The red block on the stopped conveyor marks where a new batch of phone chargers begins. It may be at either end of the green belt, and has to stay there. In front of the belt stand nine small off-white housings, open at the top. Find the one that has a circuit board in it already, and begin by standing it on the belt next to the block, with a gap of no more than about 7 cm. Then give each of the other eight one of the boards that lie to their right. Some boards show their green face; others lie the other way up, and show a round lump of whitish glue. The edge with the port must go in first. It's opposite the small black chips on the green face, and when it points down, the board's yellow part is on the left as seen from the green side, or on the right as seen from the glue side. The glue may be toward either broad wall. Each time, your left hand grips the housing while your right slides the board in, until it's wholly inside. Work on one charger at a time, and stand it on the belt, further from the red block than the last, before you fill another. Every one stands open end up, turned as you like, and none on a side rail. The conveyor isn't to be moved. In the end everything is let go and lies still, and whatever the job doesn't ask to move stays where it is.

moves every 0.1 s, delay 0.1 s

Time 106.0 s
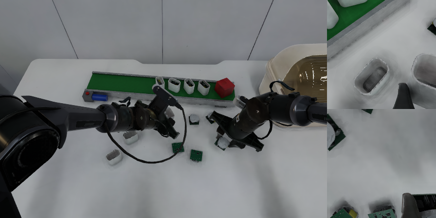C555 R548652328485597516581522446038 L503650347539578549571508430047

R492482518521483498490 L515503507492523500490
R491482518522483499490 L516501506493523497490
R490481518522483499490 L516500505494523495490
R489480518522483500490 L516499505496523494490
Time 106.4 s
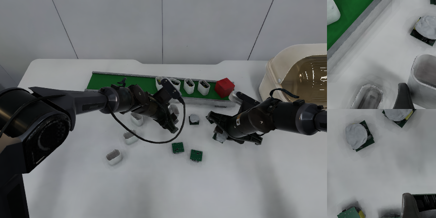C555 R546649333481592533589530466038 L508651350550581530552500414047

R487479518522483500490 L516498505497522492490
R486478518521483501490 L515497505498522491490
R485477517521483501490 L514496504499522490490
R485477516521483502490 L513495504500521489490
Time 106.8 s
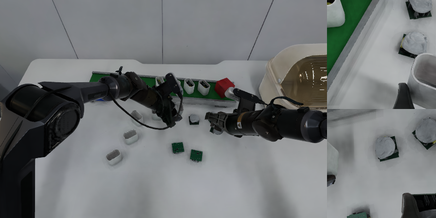C555 R542644338474584548593535489038 L512650353562577515530494405047

R485477514521483502490 L512494503502520488490
R485477513521483502490 L511494503503520487490
R484475512521483502490 L508493503503519486490
R484474512520483504490 L506493502503517486490
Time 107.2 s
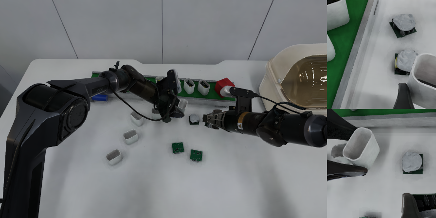C555 R537640341461573557592537515038 L516649355573568501508493401047

R482474510520483504490 L504493501503513489490
R480475507519481505490 L504494500503510491490
R479476506518481505490 L503495499502507494490
R479478505517481505490 L503497498501504496490
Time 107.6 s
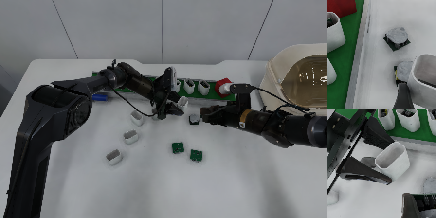C555 R532633344447558562585537538038 L516648357580559493494496400047

R479479505517481505490 L502498498500502498490
R480478506517481506490 L502498498
R481476508518480507490 L502499498
R482476509518480507490 L502499498
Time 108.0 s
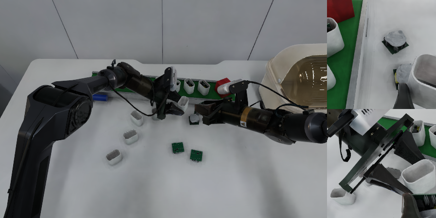C555 R527628345432545558573534559038 L517648356581558492492497400047

R484478507517480508490 L502499498
R485481506516480508490 L502499498
R485489508512484506490 L502499498
R485496510509489504490 L501499499
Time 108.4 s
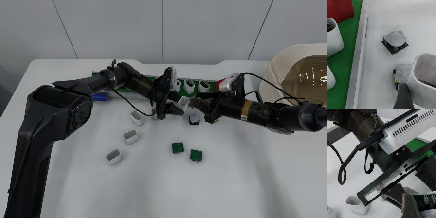C555 R522624348418530549556529577038 L517648356581558492492497400047

R487500512506493503490 L501499499
R489500511505495502490
R491498508505496502490
R492497506504497501490
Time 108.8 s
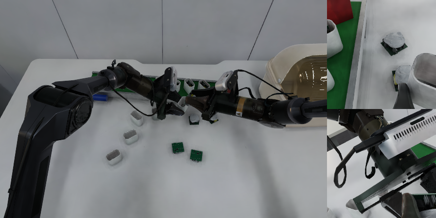C555 R519626351414525544550528582038 L517647356581558491492497400047

R492497506503497501490
R492497506503497501490
R491498506503498501490
R491498505502498501490
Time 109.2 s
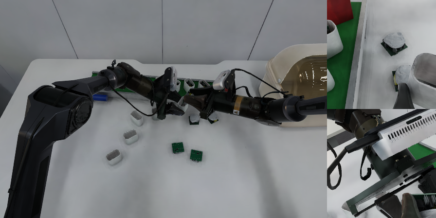C555 R518627354414525544550527583038 L517647356581558491492497400047

R492496503502498501490
R495494503502498501490
R496494502
R496494502
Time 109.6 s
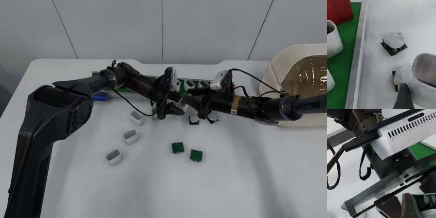C555 R517628354413525543549526583038 L517647356581557491492497400047

R497495501
R497495501
R496495500
R496494501
R497494501
R497494501
R496495500
R497494500
R497495500
R497497503
R497500504
R497499504
R497498505503499502490
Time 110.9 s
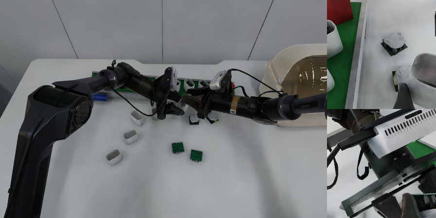C555 R516629355413525543549527583038 L517647356581557491492497400047

R496497507504499502490
R497497507504499502490
R497495508503499502490
R498494507503499502490
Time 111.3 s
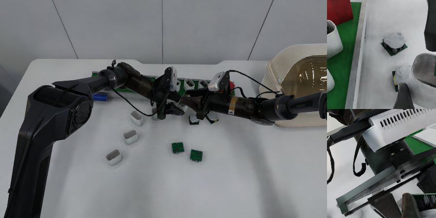C555 R516631356413525542548526584038 L517647356581557491492497400047

R498493506503500502490
R498493504503500502490
R498493503503499502490
R499493503502499502490
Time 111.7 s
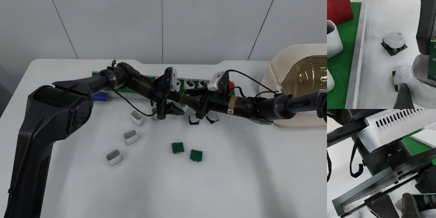C555 R516632357413524543548526584038 L517647356581557491492497400047

R499493503
R499492503
R498492503
R498492502
R498493502
R498493502
R498493502
R499493502
R499493502
R499494502
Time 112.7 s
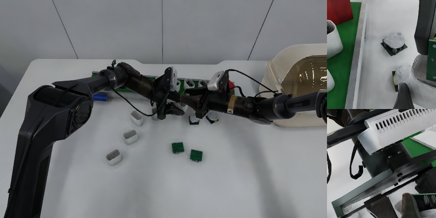C555 R515631357413524543548525584038 L517647356581557491492497400047

R498495501
R498495501
R499495501
R499496501
R499496501
R499495501
R499495501
R498496501
R498496500
R499496500
R501497502502500500490
R503498503
R502499503
R501500503
R501501503
R501502504503499500490
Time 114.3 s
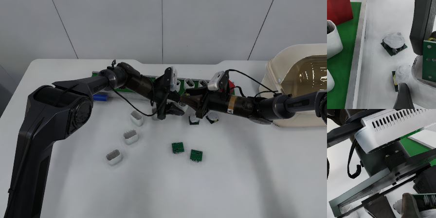C555 R516632357413524543548525584038 L517647356581557491492497400047

R500503503507500497490
R499503500510500495490
R498503499511500495490
R498505497510501495490
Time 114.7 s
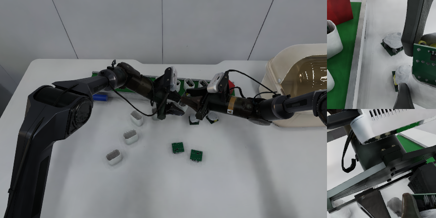C555 R516633358414524544549518586038 L517647356581557491492497400047

R497507496510501495490
R498506497507501496490
R498504498504500498490
R499503498
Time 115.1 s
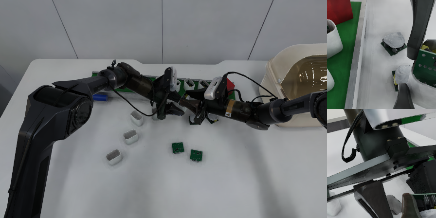C555 R516635357415523547550507586038 L517647356581558491492497400047

R499502499
hold
hold
hold
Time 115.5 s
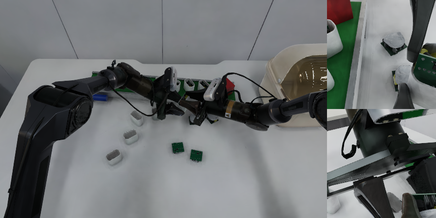C555 R516636357415524547550506587038 L517647356581557491492497400047

R499499499
hold
hold
hold
R499499499
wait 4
R499500499500500500514
R500500500500500500509
R500499500500500500507
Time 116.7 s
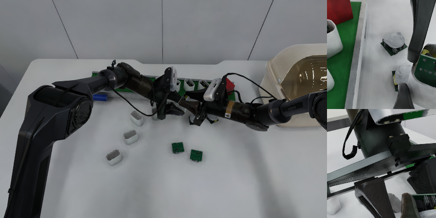C555 R516636357415523547550506587042 L517647356581557491492497400047

hold
hold
hold
R506494497 L494498509500498500490
R511487494 L488496516500495500490
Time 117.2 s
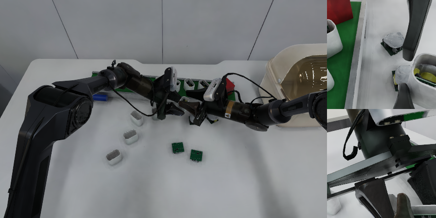C555 R516636357415523547550506587046 L517647356581557491492497400047

R513484491498501498500 L481494526499491500490
R514483489496502497500 L475495533499489501490
R512488489494503496500 L475495534499488501490
R507497489491504494500 L473496534499489501490
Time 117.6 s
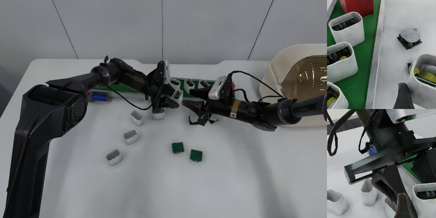C555 R518630354415524547550507586046 L511645364582557498500497400047

R503505490489506493500 L473497534499488501490
R500509490488507492500 L471496535499488501490
R499507492492504494500 L480498524499491501490
R499507493492506494500 L479498525500491501490
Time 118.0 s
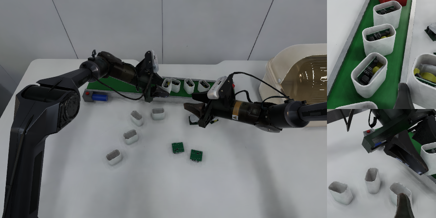C555 R519631350420535548555512582046 L502643374582557508513496401047

R500507492491507494500 L476498529500490501490
R499509490489508493500 L474497534500489500490
R500506494491506495500 L480498526500492501490
R501507494491507495500 L478498527501491500490
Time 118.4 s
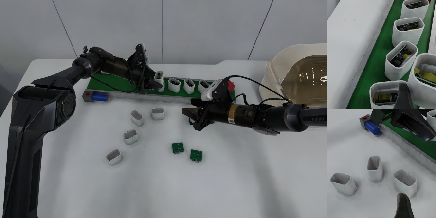C555 R518633347425545549561516578046 L495642383581556516522496403047

R500508493490508494500 L476497529501491500490
R499510491490509493500 L474497532502490500490
R499513488487511491500 L478509530502490500490
R499514485485513490500 L481522528502490500490
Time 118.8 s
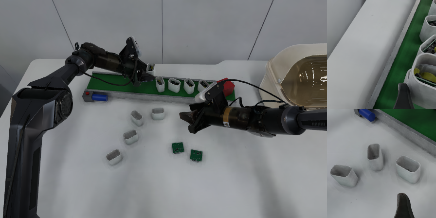C555 R517637344432555549567519572046 L488641391580555524530497405047

R498515483484515489500 L493533519501493500490
R498514483485515489500 L502537511501495500490
R498511484486516489500 L507532506
R498509484487517489500 L509526504
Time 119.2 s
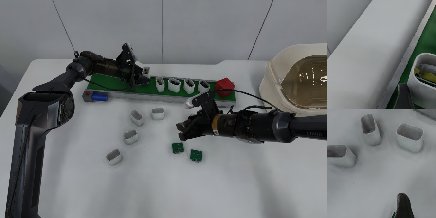C555 R515643336448572546579520558046 L484651396578556529537497407047

R498508483488517489500 L508520502
R499508483489518488500 L506516501
R500509484490517487500 L504510502
R500512484490517486500 L503506502
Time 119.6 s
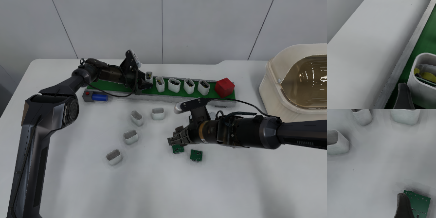C555 R513646330465583543590517541046 L486657396578555530537498407047

R500514482490518486500 L502503502500499501514
R500514481490519486500 L502503502500499501509
R500516484492517487500 L495496500500499501506
R501518486493515488500 L489489498
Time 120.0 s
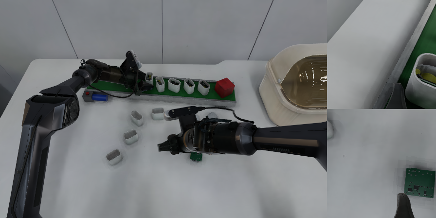C555 R512650323485591538597506523046 L487658396578555530537498407056

R502518494496511492500 L483478493499497501500
R503516501499507495500 L479468489498495500500
R504511505500504497500 L480470490498495500500
R503505506501502498500 L488470485495490500500
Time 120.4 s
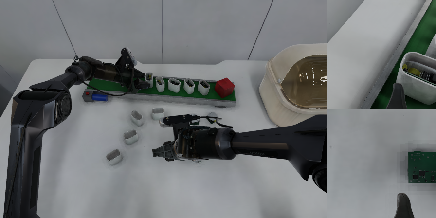C555 R511657320495594534599500513046 L483651393577556530540495408056

R502500506 L495471478492485500500
R502498507 L498474472489480500507
R502498507 L500476468488478500507
R503498506 L501485479492484500500
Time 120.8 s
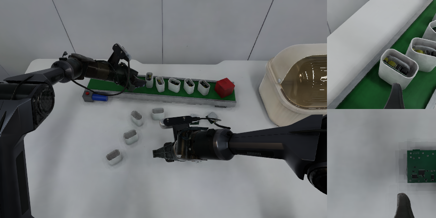C555 R512658320496594534599499513046 L480641384572559537553487416060

R503498506 L498490477493485501500
R503498506 L496492472492483501500
R503499506 L496494475493485501500
R503499506 L497494473493485501500
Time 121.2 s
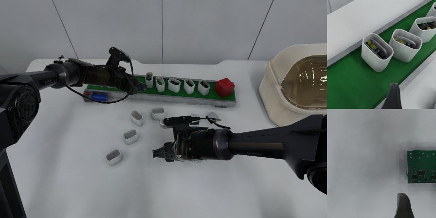C555 R512658320496594534599499513046 L479637375565563542566480428062

R503498506 L496495468493484501500
R503498506 L496497470494485502500
R503499506 L496499468494484502500
R503499506 L496500466494483502500
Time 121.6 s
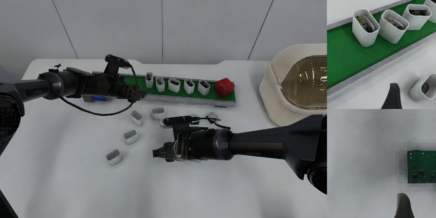C555 R512658320496594534599499513046 L479635364558567546577476440062

R503498506 L495501467494484502500
R503498506 L494502466495483502500
R503499506 L493502464496482502500
R503499506 L493503466497483502500
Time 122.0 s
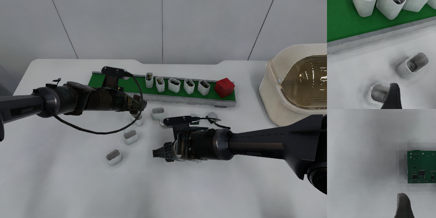C555 R512658320496594534599499513046 L479635351548572550586473456062

R503498506 L491503466497482502500
R503498506 L489502464498481502500
R503499506 L489502467499482502500
R503499506 L486505468500481502500
